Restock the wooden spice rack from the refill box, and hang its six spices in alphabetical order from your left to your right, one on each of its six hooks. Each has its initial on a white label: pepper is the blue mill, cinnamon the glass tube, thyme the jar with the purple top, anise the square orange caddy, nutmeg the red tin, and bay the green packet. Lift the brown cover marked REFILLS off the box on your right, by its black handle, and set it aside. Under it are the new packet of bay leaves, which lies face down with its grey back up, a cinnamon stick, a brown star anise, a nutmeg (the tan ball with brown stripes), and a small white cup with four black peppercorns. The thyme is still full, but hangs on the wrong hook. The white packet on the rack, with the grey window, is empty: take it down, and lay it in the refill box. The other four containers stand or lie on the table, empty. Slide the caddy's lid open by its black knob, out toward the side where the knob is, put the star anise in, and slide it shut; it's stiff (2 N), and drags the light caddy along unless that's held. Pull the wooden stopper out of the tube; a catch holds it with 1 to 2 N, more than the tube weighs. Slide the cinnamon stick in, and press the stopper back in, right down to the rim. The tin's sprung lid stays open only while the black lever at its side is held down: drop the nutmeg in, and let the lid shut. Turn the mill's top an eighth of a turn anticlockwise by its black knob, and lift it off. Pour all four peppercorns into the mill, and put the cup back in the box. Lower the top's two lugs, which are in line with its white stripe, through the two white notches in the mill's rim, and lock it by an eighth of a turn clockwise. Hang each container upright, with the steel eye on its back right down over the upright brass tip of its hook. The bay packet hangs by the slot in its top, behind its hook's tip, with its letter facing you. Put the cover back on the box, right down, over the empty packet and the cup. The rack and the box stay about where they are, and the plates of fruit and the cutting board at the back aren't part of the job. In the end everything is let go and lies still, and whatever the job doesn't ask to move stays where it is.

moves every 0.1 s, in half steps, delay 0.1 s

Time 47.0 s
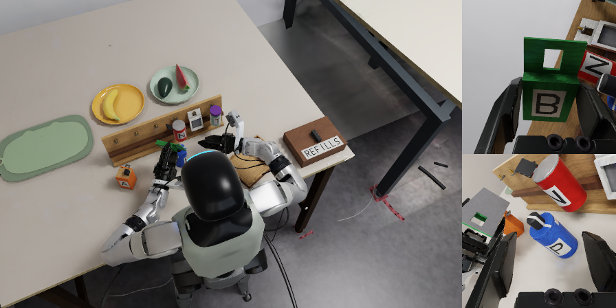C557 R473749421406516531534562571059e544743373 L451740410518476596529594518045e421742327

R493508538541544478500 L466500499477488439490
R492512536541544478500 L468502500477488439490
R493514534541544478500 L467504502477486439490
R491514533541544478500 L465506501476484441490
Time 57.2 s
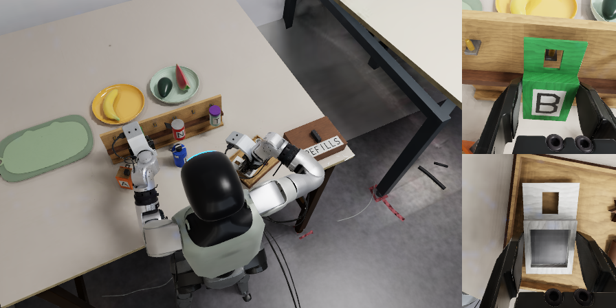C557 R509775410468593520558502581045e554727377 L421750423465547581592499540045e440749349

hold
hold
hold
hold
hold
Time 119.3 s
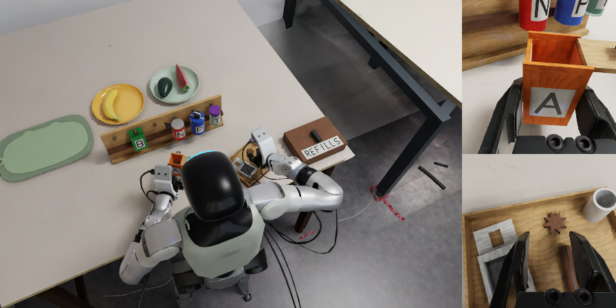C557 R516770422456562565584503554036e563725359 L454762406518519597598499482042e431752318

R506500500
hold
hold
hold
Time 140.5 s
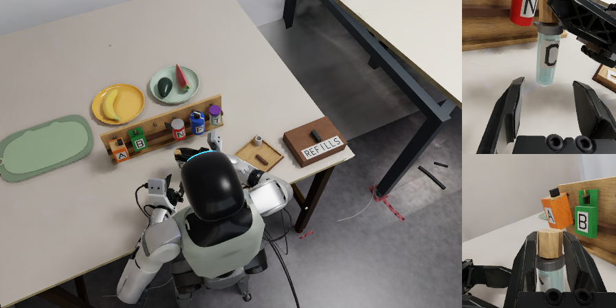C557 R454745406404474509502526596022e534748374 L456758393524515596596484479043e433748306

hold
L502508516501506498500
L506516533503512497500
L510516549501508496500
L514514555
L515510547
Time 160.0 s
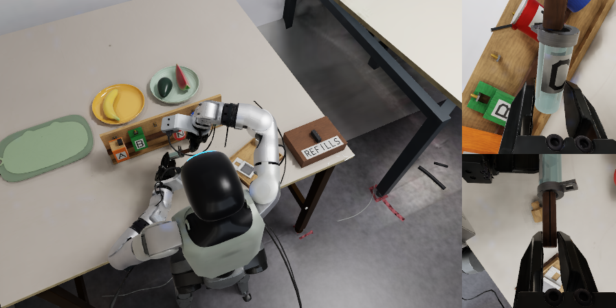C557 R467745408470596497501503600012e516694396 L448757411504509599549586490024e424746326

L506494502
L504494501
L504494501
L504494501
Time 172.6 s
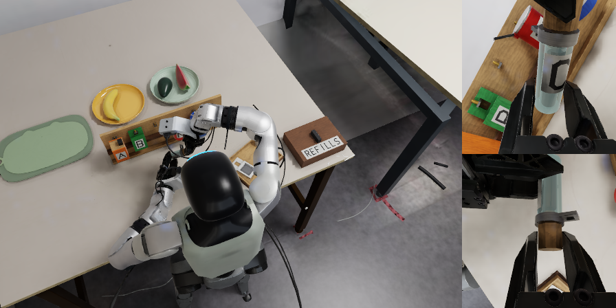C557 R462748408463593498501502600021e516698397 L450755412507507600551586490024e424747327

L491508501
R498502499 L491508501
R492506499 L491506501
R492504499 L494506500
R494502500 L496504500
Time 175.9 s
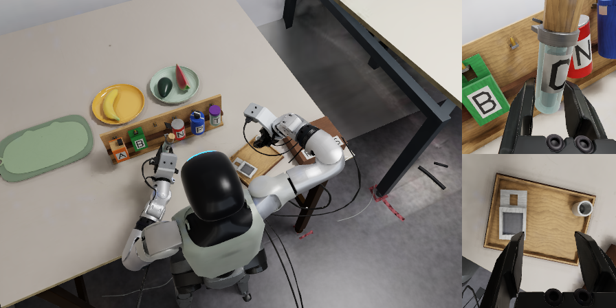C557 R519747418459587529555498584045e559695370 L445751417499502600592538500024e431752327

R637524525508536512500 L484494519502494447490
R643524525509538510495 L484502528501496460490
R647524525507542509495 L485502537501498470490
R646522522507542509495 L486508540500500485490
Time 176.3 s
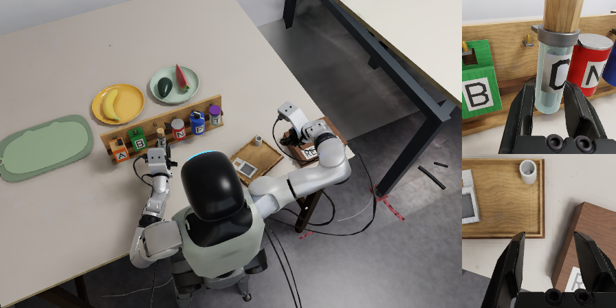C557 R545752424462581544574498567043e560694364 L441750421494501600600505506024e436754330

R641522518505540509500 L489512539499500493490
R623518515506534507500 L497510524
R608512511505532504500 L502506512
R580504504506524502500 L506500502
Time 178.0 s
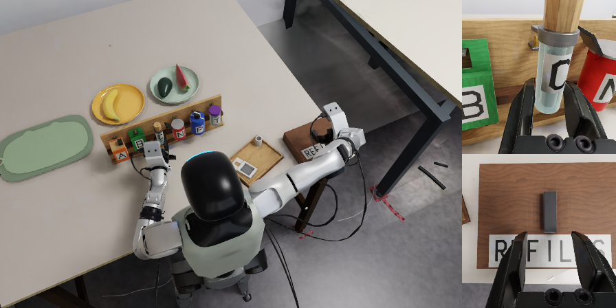C557 R575757429471577557590502543039e560702372 L439751427494502600600500506024e437753336

hold
R497514512 L497504512
R493526523503500499500 L493508523
R489536532505502498500 L490512530
R488538536505502498500 L489512528
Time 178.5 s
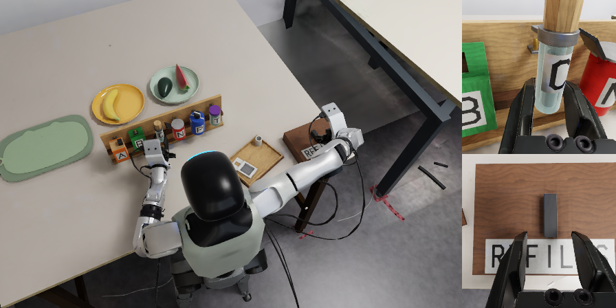C557 R574760431471576557590502543039e559705374 L439751429494501600600500506024e437753338

R489532532 L489508517
R493524527 L493504508
R498510516 L497508501
R499502508 L497512501
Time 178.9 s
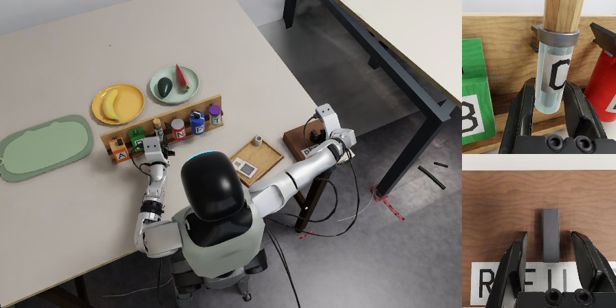C557 R572766436472576559591500543039e557711378 L438753432494502600600500506024e438752340

R499498504502500501461e506506491 L497518501
R495502502502500501461e506508491 L498522499
R497498503500498500476 L501516498
R495496507500498500487 L501510498
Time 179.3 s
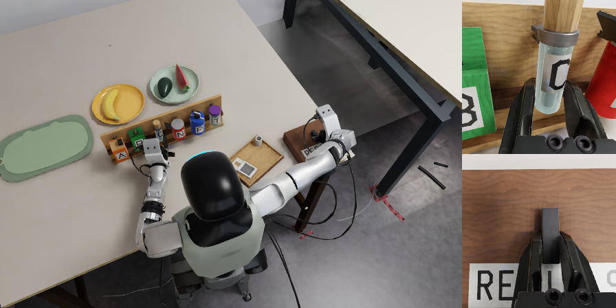C557 R572766436472575559591501542014e557712377 L437755432494501600600499506024e438752341

R499498502500498500487 L503508499
R504504495499500497487 L503506499
R497482497 L503506499
R488458502 L503506499
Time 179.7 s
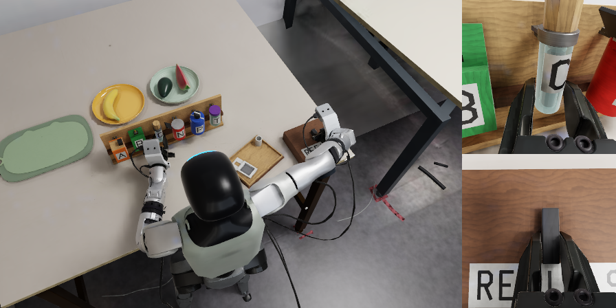C557 R572765437472575559590500543014e558711377 L437756432493501600600499507024e438753341

R460440482500494500490 L502504501
R430442459497486501490
R397458439495478502490
R373476436492470503490
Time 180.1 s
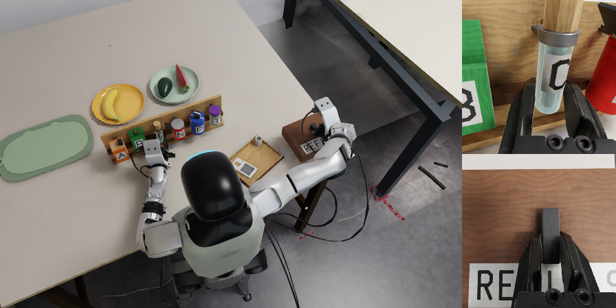C557 R567754433472575560590498544014e560699369 L437756432493502600600500507024e439753341

R367488433495470502490
R367492433497468501490
R369500434498470499490
R373504436498470499490e486470477
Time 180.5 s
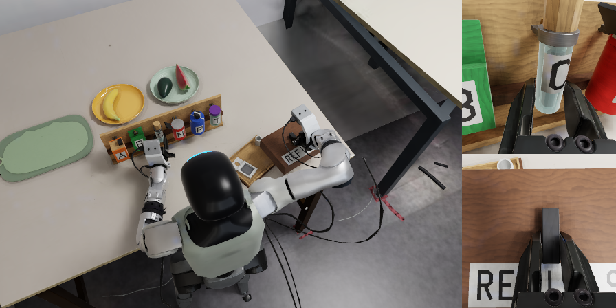C557 R547751421463576553582500557014e560689359 L437756432493501600600500507024e439753341

R391512443498474499490e489480491
R406514455502476501490
R429506473506482502490
R451508478503486499490
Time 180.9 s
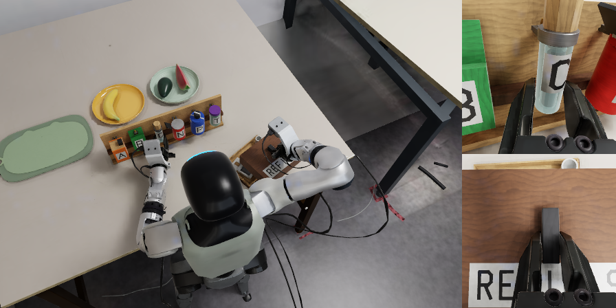C557 R532753411458577547575501566014e558686356 L437756432493501600600500507024e439753341

R473504487500490500490
R483502493500492500490
R490502498
R490500498
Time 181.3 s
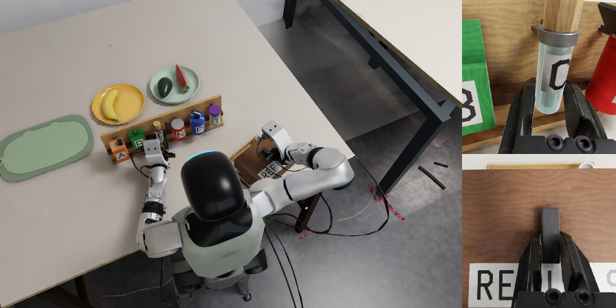C557 R527754409456577547573500568014e558686356 L437756432493501600600500507024e439753341

R490500498
R490500498
R493502497
R494502498
R496500499
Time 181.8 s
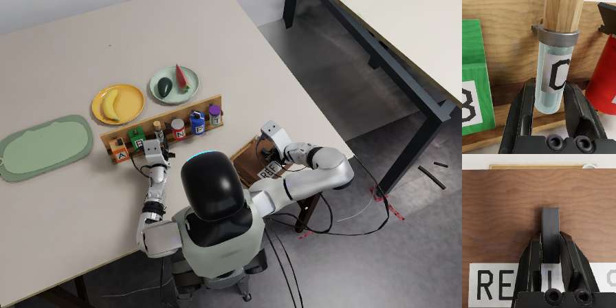C557 R527754409456577546572500570014e558686357 L437756432493501600600500507024e439753341

hold
hold
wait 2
R485498520501500507490 L500500500501500498514
R471496540501500513490 L500500500501500498512
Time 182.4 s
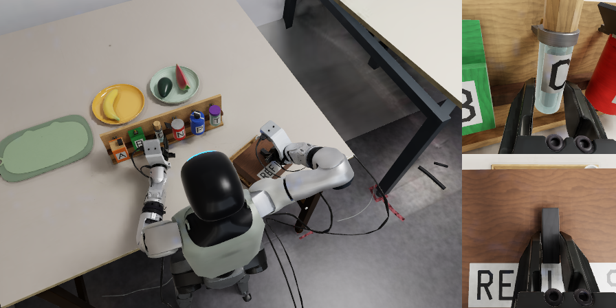C557 R526754409455577545571500571014e558687358 L437756432494502600600500507024e439753341

R467500554501504518490 L500500500500500500509
R473506556503506519490
R487520538503504514490 L500498474
R498528525503504508490 L501498449
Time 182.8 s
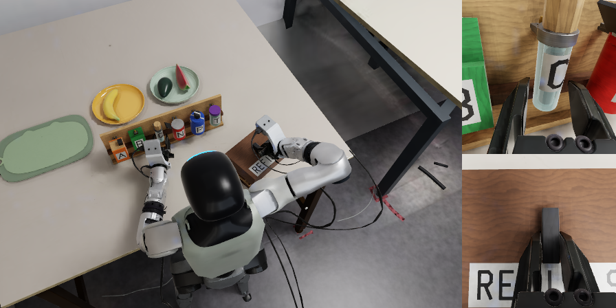C557 R519755416447572545570508571014e560692364 L438756431494502600600499506034e439753339

R506534511 L508490417
R506534507 L511480403
R506518507 L514468400
R504506506 L515462405
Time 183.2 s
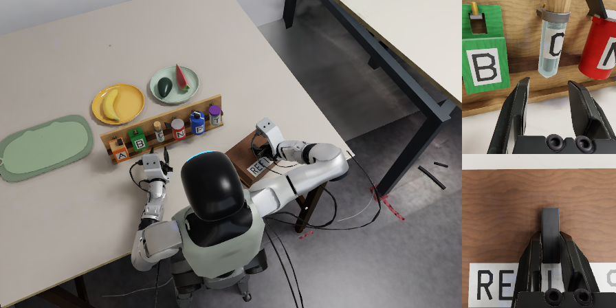C557 R519761418445570545571510570014e560696368 L438757419493503600600501507034e437755328

R499500504 L511466425
R491498501 L505472444
R486498498 L500482472
R481498499 L497492486
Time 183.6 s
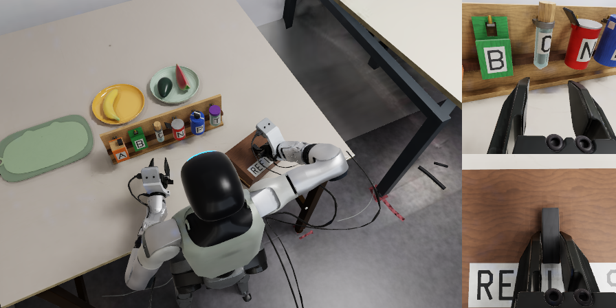C557 R519762418447570547572508569014e560697368 L440751405495501600600501505034e435753314

R483504500501498498490 L496500494
R488510502500498494490 L494504493
R493514501500500489490 L493506495
R494518500499500487490 L495506496
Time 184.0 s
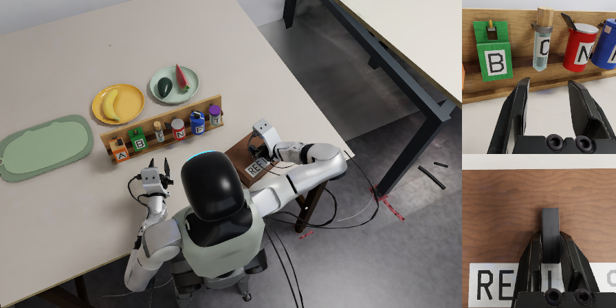C557 R518763418448571547572507569014e560698369 L441750404495500600600501505034e435753313

R494520498497498486490 L497502497
R495520496496498488490 L497502497
R497514497497498492490
R500512496496500494490
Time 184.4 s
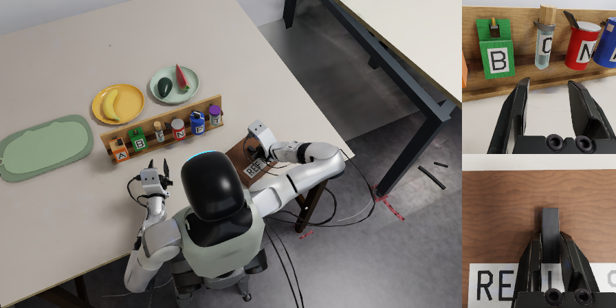C557 R516765419453574548572501569014e560700371 L440751403494501600600500506034e435753313

R501512492
R501512492
R501510492
R503512493
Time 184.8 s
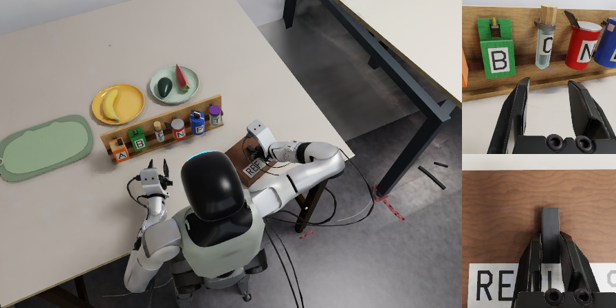C557 R516765419453574548572501570014e560700372 L440751403494501600600500506034e435753313

R503510493
R503510493
R502512490
R503510493
R503510493
R503510493
R500508494
R503510493
R503510493
R503508493
R503510493496500499523
R503510493496500499523
R501510492496498499517
R498510488494496498500
R498508488
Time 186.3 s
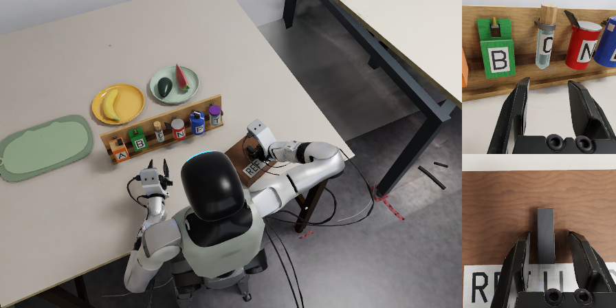C557 R516765420454574550573499568035e560700372 L440751403494501600600500506034e435752313

R497508490
R497508490
R501486487
R503466486
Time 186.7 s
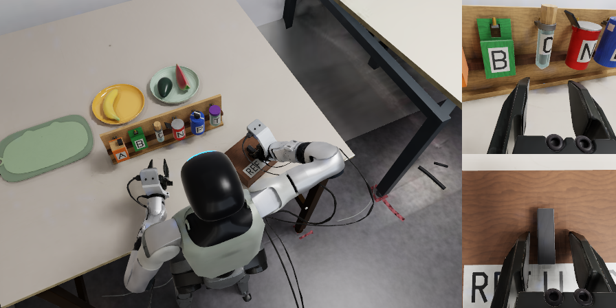C557 R516765420455574549573499569035e560700372 L440751403494501600600500506034e435752312

R515436491
R521408506505502504500
R526404510505502504500
R524412510505500504500
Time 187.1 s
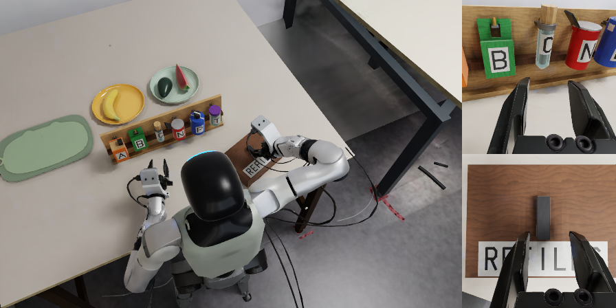C557 R520756417456578545572501570035e560693365 L440751403494501600600500506034e435752312

R519430512505500504500
R520442515507502503500
R509462515507502503500
R505472515507504503500
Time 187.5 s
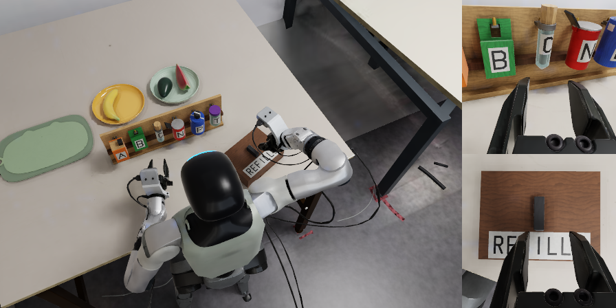C557 R523748416454578543570503571035e560689360 L440751403494501600600500506034e435752312

R500480515507502503500
R500480515507502503500
R502482516508502501500
R500482515510502502500
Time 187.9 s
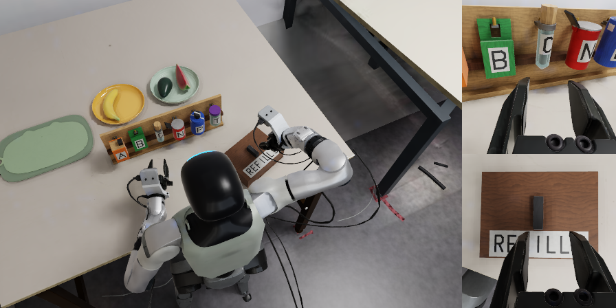C557 R524746416454578543571503571035e559689359 L440751403494501600600500506034e435752312

R502486512508502501500
R499490508
R500496504
hold
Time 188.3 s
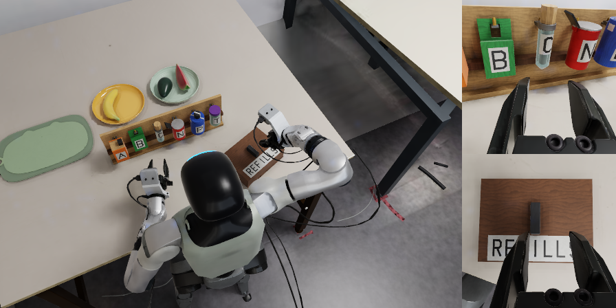C557 R524744417453576545571502571035e559689359 L440751403494501600600500506034e435752312

hold
hold
hold
hold
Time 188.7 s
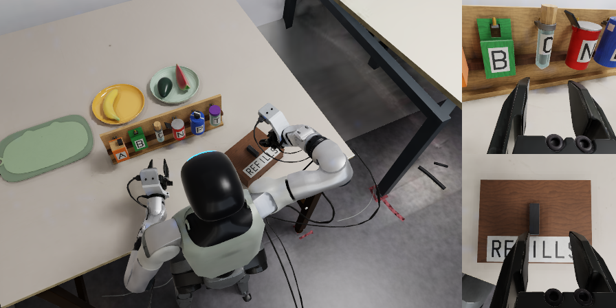C557 R524744418453576545571501570035e559689359 L440751403494501600600500506034e435752312

hold
hold
hold
hold
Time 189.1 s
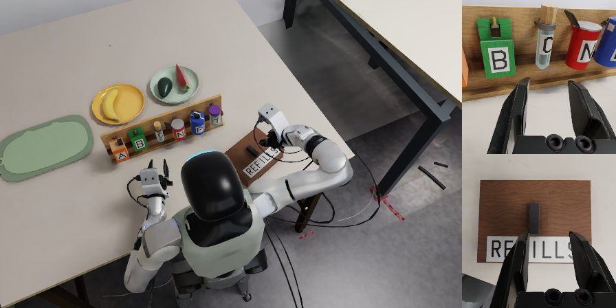C557 R524744418453576545571501570035e559689359 L440751403494501600600500506034e435752312

hold
hold
hold
hold
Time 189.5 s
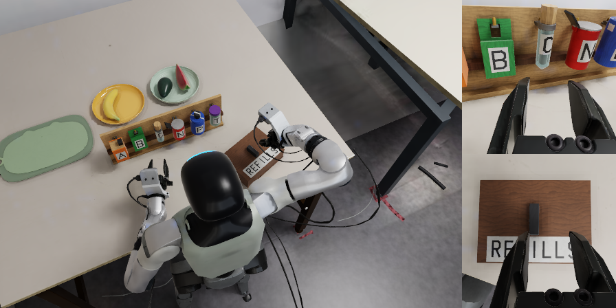C557 R524744418453576546571501570035e559689359 L440751403494501600600500506034e435752312

done
